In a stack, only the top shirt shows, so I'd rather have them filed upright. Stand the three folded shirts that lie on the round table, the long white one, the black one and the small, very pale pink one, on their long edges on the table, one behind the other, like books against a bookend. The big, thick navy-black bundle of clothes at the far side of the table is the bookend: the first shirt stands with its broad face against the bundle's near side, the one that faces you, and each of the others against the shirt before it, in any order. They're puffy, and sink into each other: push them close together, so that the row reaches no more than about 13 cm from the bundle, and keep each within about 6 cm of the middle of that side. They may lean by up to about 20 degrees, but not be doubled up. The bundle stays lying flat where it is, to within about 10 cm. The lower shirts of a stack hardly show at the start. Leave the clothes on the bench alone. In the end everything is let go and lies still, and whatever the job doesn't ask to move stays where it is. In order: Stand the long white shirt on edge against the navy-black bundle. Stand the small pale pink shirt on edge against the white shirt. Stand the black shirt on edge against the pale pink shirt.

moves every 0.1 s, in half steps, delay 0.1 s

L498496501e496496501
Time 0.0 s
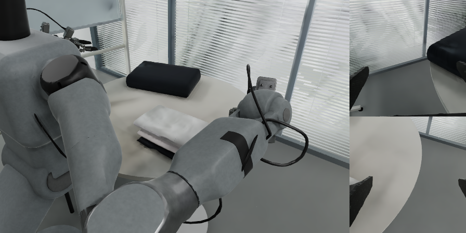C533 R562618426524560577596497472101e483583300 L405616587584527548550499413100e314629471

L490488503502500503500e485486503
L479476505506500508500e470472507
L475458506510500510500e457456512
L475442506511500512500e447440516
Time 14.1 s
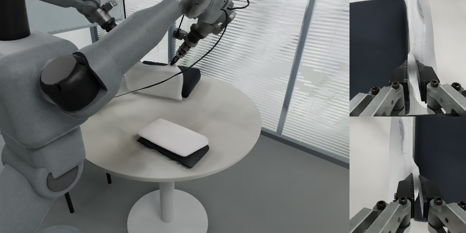C533 R498617530446580526533492594009e510530429 L461617543559580487466509406009e342521514

R507516517501502502514 L505516516498498501514
R504506505500500500509 L501506504498500501509
R503500500500500500507 L500500500500500500507
R502500499 L500498500
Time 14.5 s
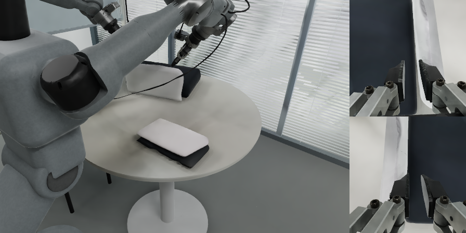C533 R499617531446580527534491594018e510533431 L462618545559580486467509406018e344521515

R499488498e510502490 L500486500
R499474498e511498487 L499472498
R500442503 L502442499
R503422500 L503418500
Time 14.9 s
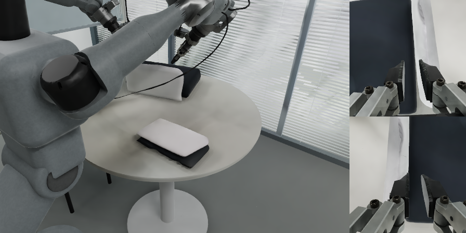C533 R499612530445580525533492594018e511533430 L461612544558580486466508406018e343520514

R505442504 L505442504
R502482503 L502480503
R499506498
R499508498
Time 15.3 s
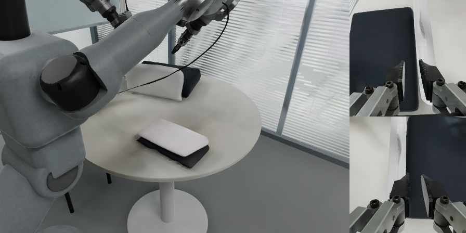C533 R499604531446580527533491594018e510530429 L462605545559580487467509406018e342517512

R499508498
R499506498
hold
hold
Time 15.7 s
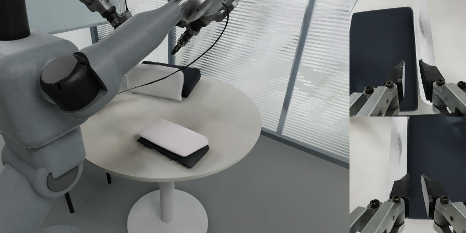C533 R499605531446580527533491594018e511529428 L462605545559580486467509406018e342517512

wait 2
R509506471500504500540 L511506475498502501540
R515510442500508500540 L523510446500504503540
R521510423497508500540 L530512429500508503540
R506504451497502500532 L519506451498506501532
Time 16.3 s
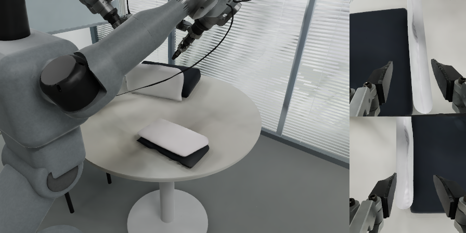C533 R502607522447580529538491592059e514526420 L465607537557581485464508407059e343516512

R505506452498502501521 L519504454498506501521
R511508440498506501510 L524508445500506500510
R520510426497508500500 L530512429498508501500
R508506453 L518510453
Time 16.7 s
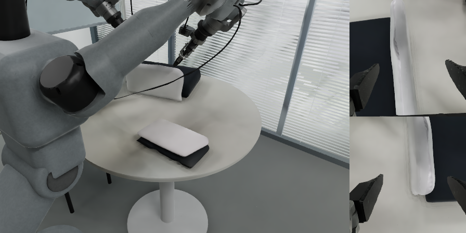C533 R505609511448580530542493591080e517522410 L469608527556581482461507408079e346515512

R506506454498502501500 L519510454498504501500
R512508442498506501500 L524510445498504501500
R522510428498508501500 L526514427498508501500
R508504453 L518508453
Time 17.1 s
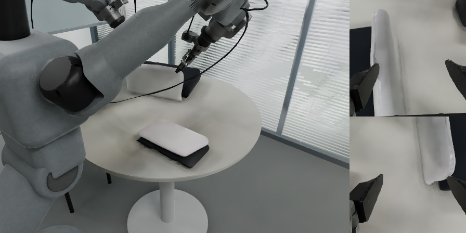C533 R507611500449580531545495589080e519519399 L473610516555581480458506409079e350514512

R507504455499504498500 L518510453498506501500
R512508442499506498500 L524510445
R519510427498508501500 L527514428498508501500
R510506453 L516508451498506501500
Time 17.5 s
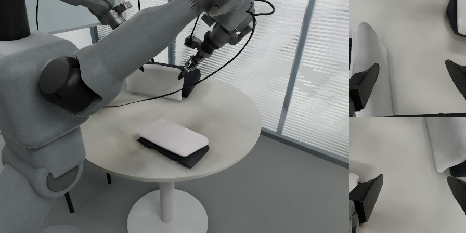C533 R510613489450580532549496587080e520517389 L478612506554581478455505411079e354513512

R508504457500504500500 L517508455498504501500
R512506442499506498500 L524510445498504501500
R519510427497508500500 L527514428497508502500
R510506456 L518510453498506501500
